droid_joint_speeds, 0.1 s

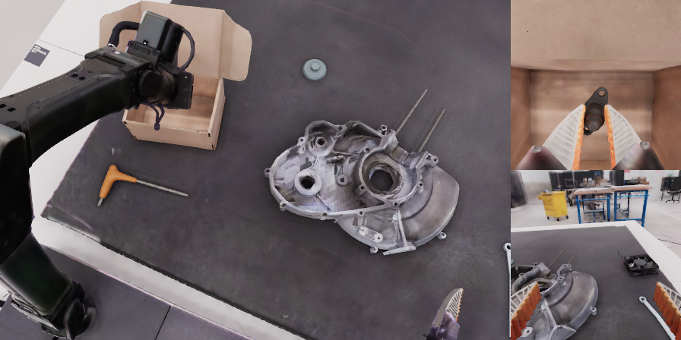R joints 0 1 0 -4 -3 3, 242 -296 196, 100 -4 -8, -5 -100 -5, 90. L joints 1 109 71 -27 -5 -13, 442 296 81, 43 8 -90, 23 -97 2, 16. Camera 134 3 750, 31 12 -94, 37 -93 0

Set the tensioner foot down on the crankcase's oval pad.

[0.00, 0.00, 0.00, 0.00, 0.00, 0.00, 0.00, -0.21, -0.24, 0.11, -0.24, -0.03, 0.14, 1.00]
